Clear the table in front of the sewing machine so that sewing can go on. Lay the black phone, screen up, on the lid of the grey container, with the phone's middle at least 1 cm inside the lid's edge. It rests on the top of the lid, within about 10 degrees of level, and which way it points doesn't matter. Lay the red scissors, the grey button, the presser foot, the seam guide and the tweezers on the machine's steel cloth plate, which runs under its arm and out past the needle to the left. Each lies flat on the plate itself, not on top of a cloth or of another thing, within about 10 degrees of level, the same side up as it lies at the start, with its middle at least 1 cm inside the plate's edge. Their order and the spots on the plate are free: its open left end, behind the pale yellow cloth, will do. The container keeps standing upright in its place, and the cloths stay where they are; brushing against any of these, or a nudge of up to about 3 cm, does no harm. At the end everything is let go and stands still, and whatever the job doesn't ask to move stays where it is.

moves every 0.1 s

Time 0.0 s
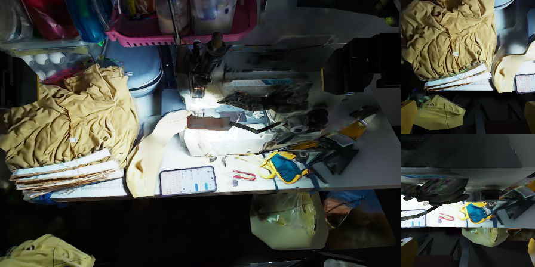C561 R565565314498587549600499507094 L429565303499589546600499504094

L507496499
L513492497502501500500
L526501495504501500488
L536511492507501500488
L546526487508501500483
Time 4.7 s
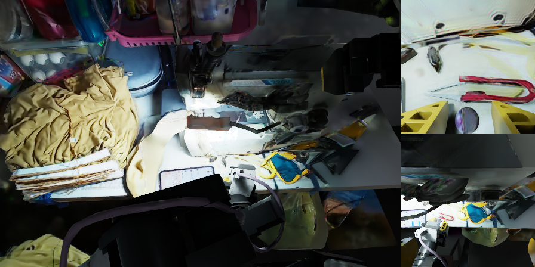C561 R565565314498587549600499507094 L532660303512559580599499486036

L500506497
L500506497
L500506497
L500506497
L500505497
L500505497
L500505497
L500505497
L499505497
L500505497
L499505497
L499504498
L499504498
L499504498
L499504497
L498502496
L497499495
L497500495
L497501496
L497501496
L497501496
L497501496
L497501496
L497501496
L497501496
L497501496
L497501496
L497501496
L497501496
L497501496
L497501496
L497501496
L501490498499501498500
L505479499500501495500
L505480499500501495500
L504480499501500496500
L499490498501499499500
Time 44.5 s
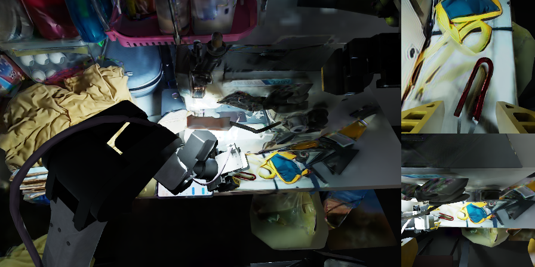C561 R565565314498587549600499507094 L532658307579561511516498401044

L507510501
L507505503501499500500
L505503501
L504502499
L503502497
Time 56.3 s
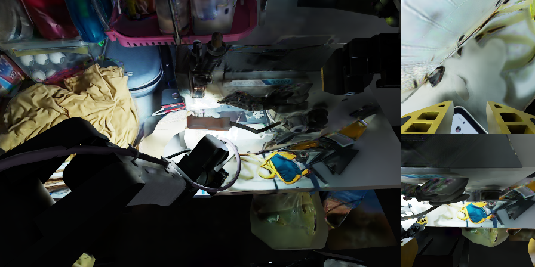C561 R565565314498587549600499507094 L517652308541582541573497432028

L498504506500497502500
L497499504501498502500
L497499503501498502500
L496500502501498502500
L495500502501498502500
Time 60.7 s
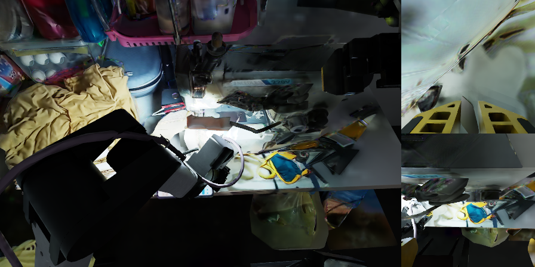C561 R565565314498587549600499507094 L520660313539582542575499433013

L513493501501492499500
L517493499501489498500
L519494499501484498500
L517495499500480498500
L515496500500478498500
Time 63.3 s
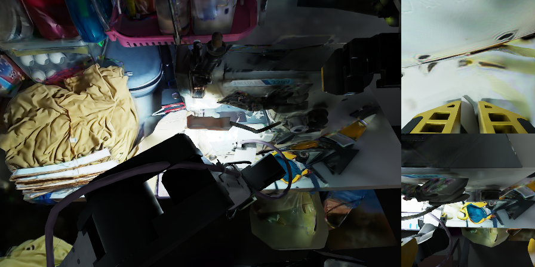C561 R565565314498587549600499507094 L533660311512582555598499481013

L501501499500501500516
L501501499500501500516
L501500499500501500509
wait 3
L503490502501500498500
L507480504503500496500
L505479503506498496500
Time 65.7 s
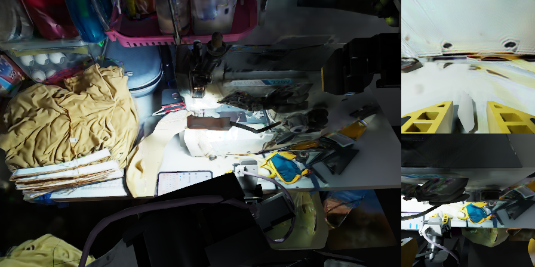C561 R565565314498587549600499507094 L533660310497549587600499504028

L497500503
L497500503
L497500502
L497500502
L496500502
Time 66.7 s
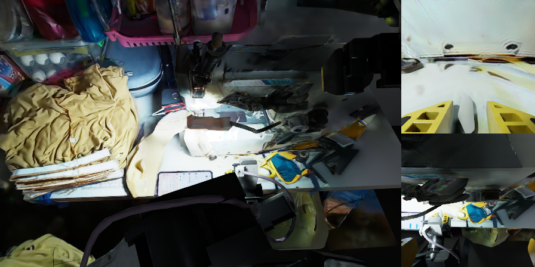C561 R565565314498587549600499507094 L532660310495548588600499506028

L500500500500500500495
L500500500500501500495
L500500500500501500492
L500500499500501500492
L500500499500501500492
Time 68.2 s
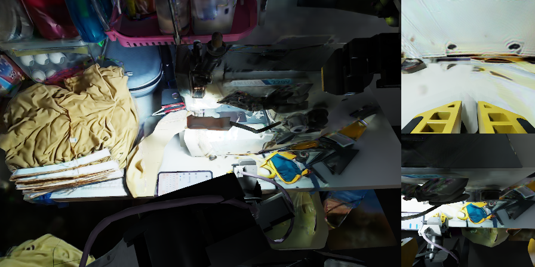C561 R565565314498587549600499507094 L532660310496548588600500505012

L508476504502500494500
L509478504502500494500
L510478504502500494500
L509478505503500494500
L509478505503500494500
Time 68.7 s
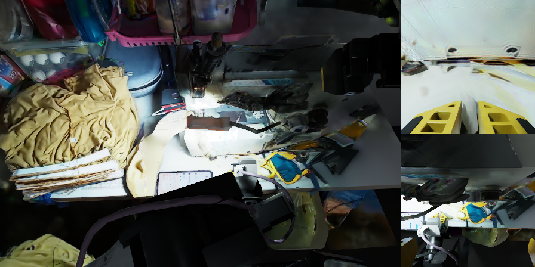C561 R565565314498587549600499507094 L532658310496548588600499505012

L508482504502500495500
L504489503
L502496502
hold
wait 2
L500500501500500506500
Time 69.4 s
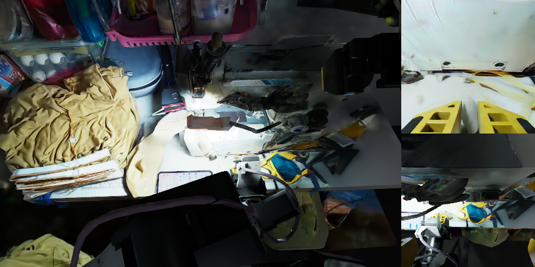C561 R565565314498587549600499507094 L534654311498547588600496504012

L500499501500501512500
L501498502500504517500
L502497502500506521500
L500498501499509527500
L500498500499511531500
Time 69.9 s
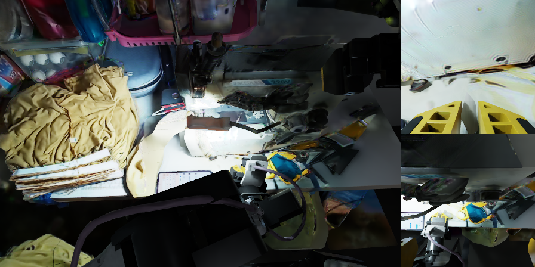C561 R565565314498587549600499507094 L533654311493548587599516498012

L500498500498513536500
L500498500497515539500
L501498500496517542500
L500500499495518545500
L500500499494519548500
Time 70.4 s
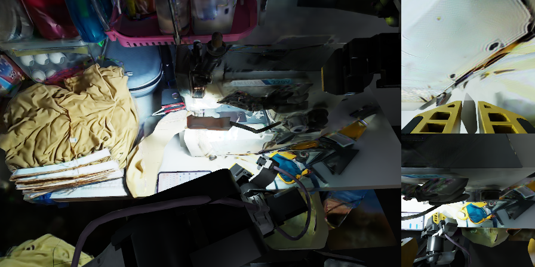C561 R565565314498587549600499507094 L532652311485550586573563476012

L500502499494520550500
L499504499492521551500
L498506498491522553500
L497508498489522554500
L496509498488522555500
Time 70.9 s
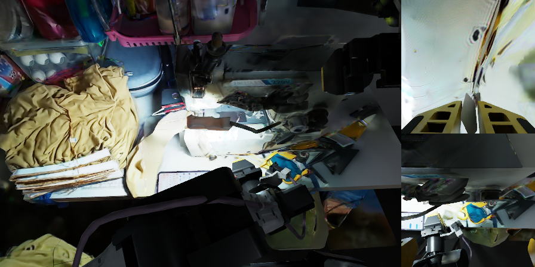C561 R565565314498587549600499507094 L530649311477549584515587453012

L496511497488522554500
L497511497487523552500
L497513497486522551500
L497514497486522550500
L498517498486521547500
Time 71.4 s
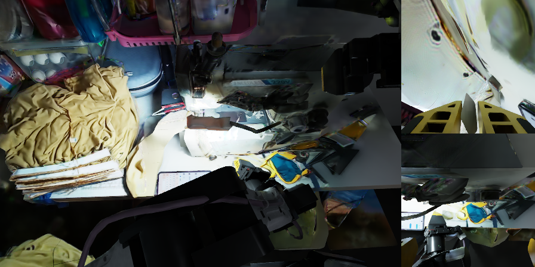C561 R565565314498587549600499507094 L528649310470548582451566443012

L497519497486520546500
L497520497486518542500
L497521497487517539500
L498520498488516535500
L498520497489515532500
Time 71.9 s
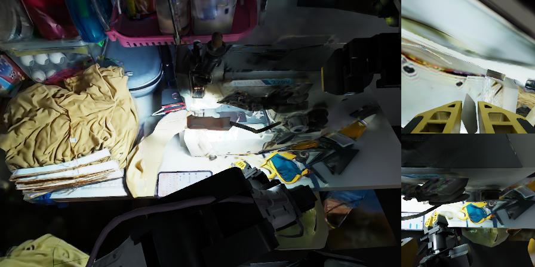C561 R565565314498587549600499507094 L528651310466548581418526450012

L497520497490512529500
L497520496491511525500
L498521497494507517500
L498521497496505512500
L498521497498503508500
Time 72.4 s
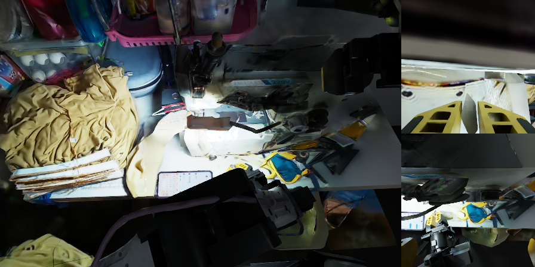C561 R565565314498587549600499507094 L527654310464547580410504457012

L498521496499502506500
L498518496499501505500
L498517497500501504500
L499515497500501503500
L499515497500501503500
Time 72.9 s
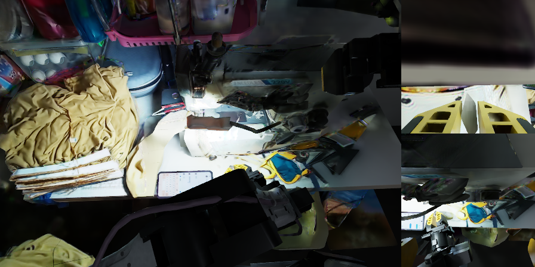C561 R565565314498587549600499507094 L527655310464547580409502458012

L498515497500501504500
L498514497500501504500
L498512498
L500506499
L502501500
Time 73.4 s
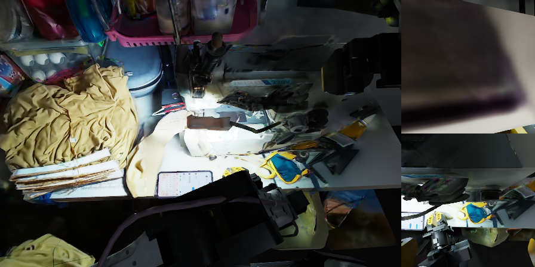C561 R565565314498587549600499507094 L526659309462546580409498458012

L503499500
hold
hold
hold
hold
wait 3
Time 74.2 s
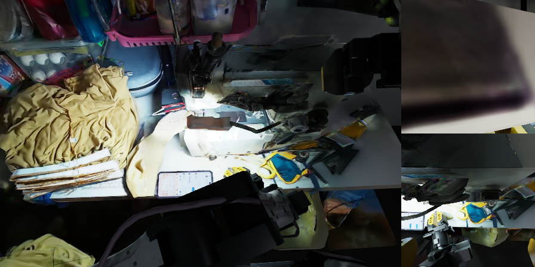C561 R565565314498587549600499507094 L526659310462546581409499458012

L500500500500500500516
L500500500500500500516
L500500500500500500509
hold
hold
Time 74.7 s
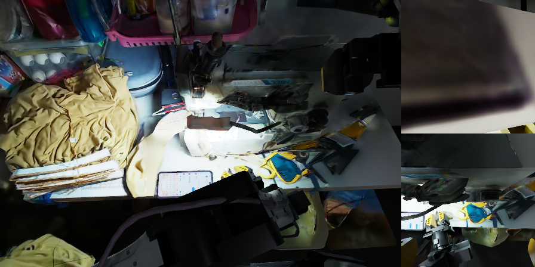C561 R565565314498587549600499507094 L526659310462546581409499458027

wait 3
L503488501501500497500
L507476503502499493500
L506469503506494487500
L506461502509488480500
L507458502513482469500
L510458502517479459500
L509465501519476453500
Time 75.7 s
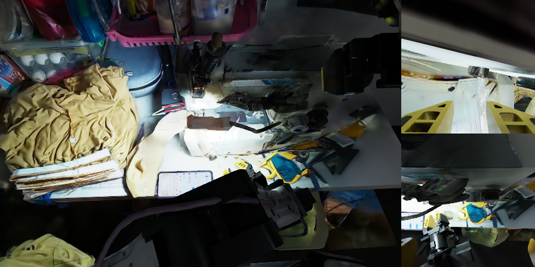C561 R565565314498587549600499507094 L526653309460546579416517448027

L508473499520474449500
L506479498520471446500
L505482497520469443500
L504483496521466439500
L504482496522465437500
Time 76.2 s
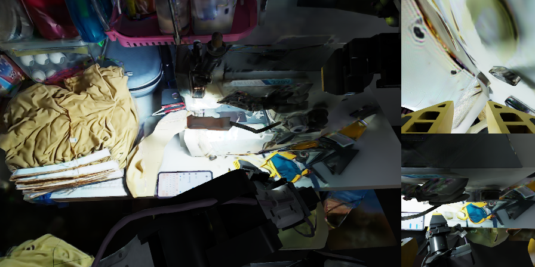C561 R565565314498587549600499507094 L527651309461549578469572438027

L503484495522463436500
L500487494522462436500
L500491495522461437500
L500494496522460437500
L501495498521460438500
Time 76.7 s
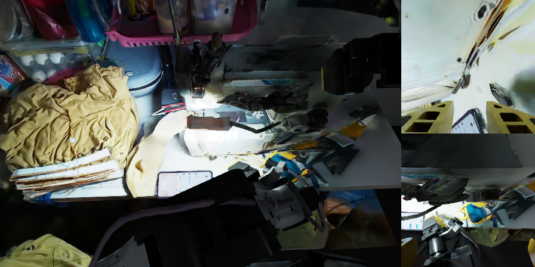C561 R565565314498587549600499507094 L528651307463554575549580466027

L501496498521461440500
L499496499519462443500
L498496499518463446500
L497496499516466451500
L498495500515468454500
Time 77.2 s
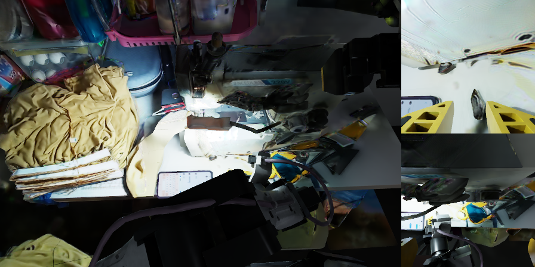C561 R565565314498587549600499507094 L530653307467558574592537512027

L498494500513471460500
L498493500512474464500
L498492501508481474500
L497492501505488483500
L497491501502493490500
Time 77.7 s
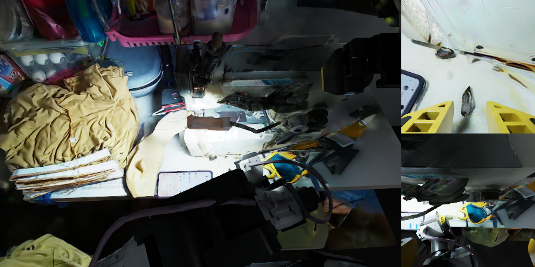C561 R565565314498587549600499507094 L530654307468560574593505536027

L497491501501496493500
L497490501500497495500
L496490501500497496500
L498489502500498496500
L499490503501498497500
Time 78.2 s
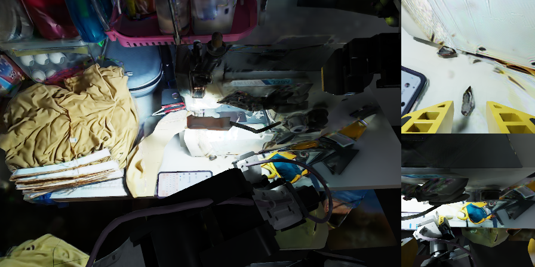C561 R565565314498587549600499507094 L530653307469561573592500539027

L498495502
hold
hold
hold
L497505502503504502500
L496509503506507504500
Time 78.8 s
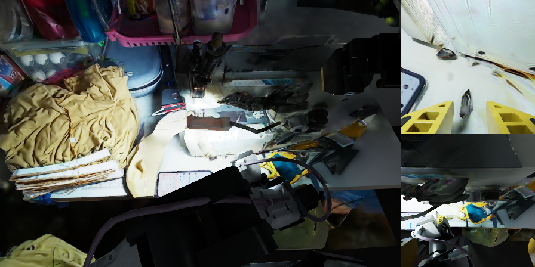C561 R565565314498587549600499507094 L529653307471560574592496539027

L494510504507509507500
L494508505508509508500
L495509505506507508500
L495512505504505508500
L497511504502503507500
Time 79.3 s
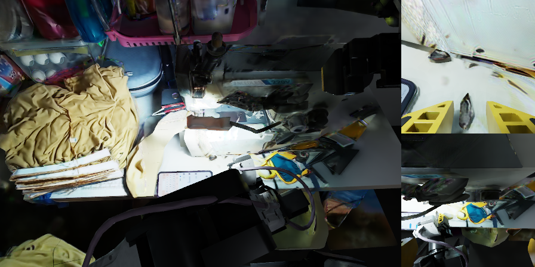C561 R565565314498587549600499507094 L529656309476554581595495531027

L495513503501502507500
L494515501501501506500
L495516501500501506500
L494516500500501506500
L494516500500501506500
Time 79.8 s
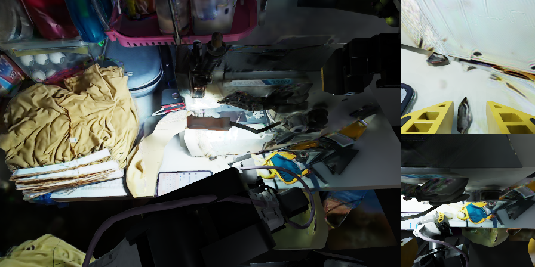C561 R565565314498587549600499507094 L529656310476553581595495531027

L494515499500501506500
L494515499500501506500
L495513499500501505500
L498507500
hold
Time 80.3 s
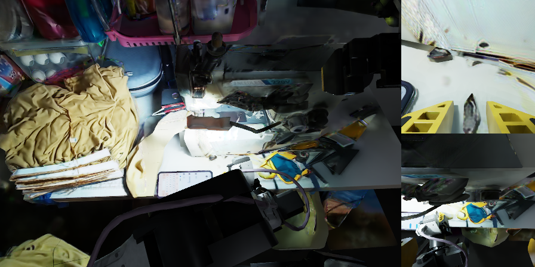C561 R565565314498587549600499507094 L527660310475552581595500530027

hold
hold
hold
L501501500500500500495
L501501499499500500495
L501501499499500499492
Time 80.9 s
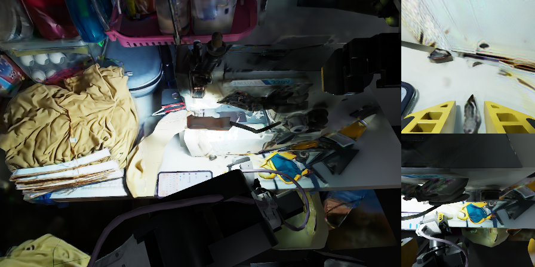C561 R565565314498587549600499507094 L527660310474551582595500530022

L501501499499500499492
L501501499499500499492
L501501499499500499493
L501501499499500499494
L501501499499500499495
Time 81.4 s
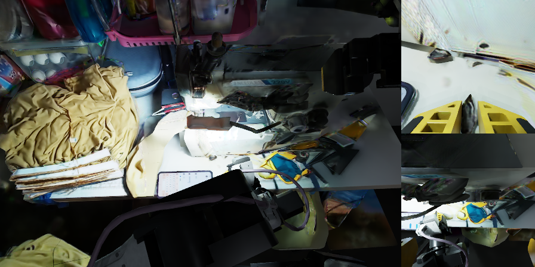C561 R565565314498587549600499507094 L527660310474551582595500530012

L501501499499500499495
L501500499499500500495
L504493501500500498506
L507486502501500496500
L510477504502500494500
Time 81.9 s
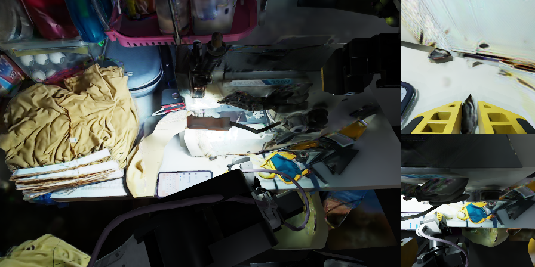C561 R565565314498587549600499507094 L527660310474551582595500530012

L513468504502500492500
L511465503502500493500
L508462503503500495500
L506466504504500496500
L505472504504500496500
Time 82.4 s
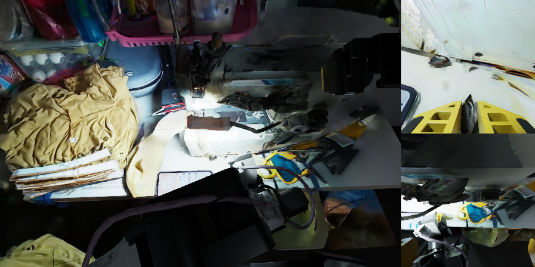C561 R565565314498587549600499507094 L528656309476553581595498530012

L504477503503500497500
L504478503503500497500
L504478503504500497500
L504477504504499497500
L502480503504499498500
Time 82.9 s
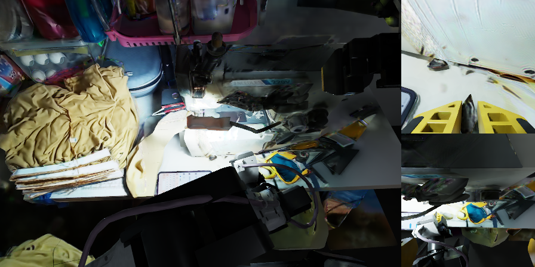C561 R565565314498587549600499507094 L529653310477554581595496530012

L501487503503499499500
L500494502
L500498501
hold
hold
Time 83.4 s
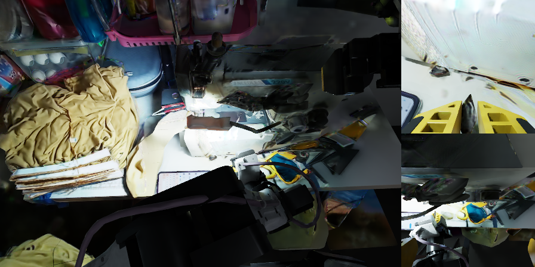C561 R565565314498587549600499507094 L529650310476552582595496530012

hold
hold
L499491493499502502500
L496482486498504505500
L480475480498510503500
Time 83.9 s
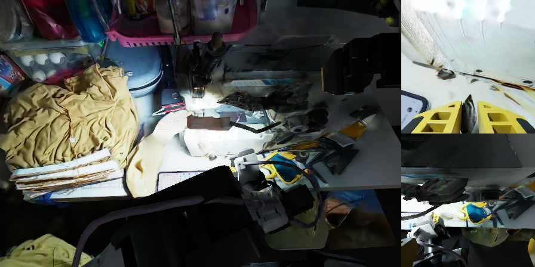C561 R565565314498587549600499507094 L527647309476552582596497529012

L465473474498516501500
L445479473497524505500
L433487475495529509500
L426495478494534515500
L423500484495537519500
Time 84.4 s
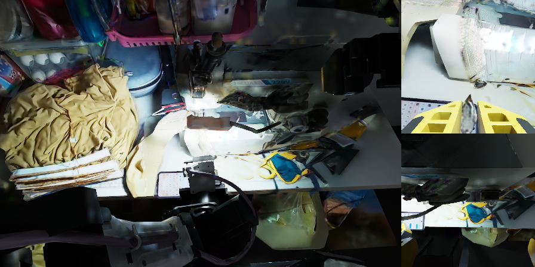C561 R565565314498587549600499507094 L503633301505548588599484503012

L432499492495541520500
L443498498495545520500
L464491509496549516500
L482485516497553512500
L499482523497557509500
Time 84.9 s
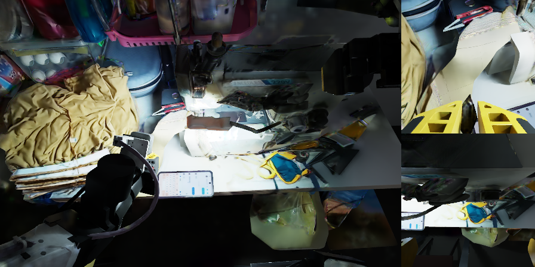C561 R565565314498587549600499507094 L472627309524557579596498472012

L511473533500559504500
L521466547504560499500
L522471551506558497500
L523485555507556495500
L521493560510552492500
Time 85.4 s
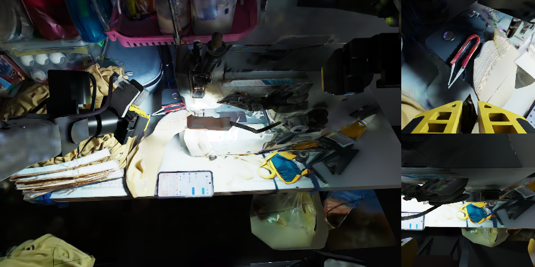C561 R565565314498587549600499507094 L470620333560563549566495425012

L524503556511545491500
L527509549512539490500
L534511534511529490500
L538512524510521491500
L535514510505514492500
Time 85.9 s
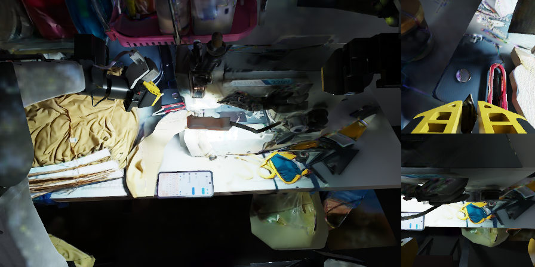C561 R565565314498587549600499507094 L477624353576557531537500407012

L532516503502511492500
L522517499500507493500
L515518497499506494500
L512515495498505494500
L512516493497505494500
